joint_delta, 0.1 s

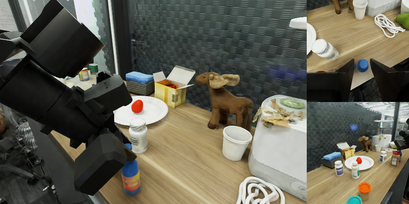R joints -25 92 58 -16 0 0, 382 -180 102, 58 -27 -77, -43 -90 0, 32. Camera 252 -370 308, 65 62 -45, 69 -72 -1

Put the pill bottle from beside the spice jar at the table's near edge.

R500493517477499500501
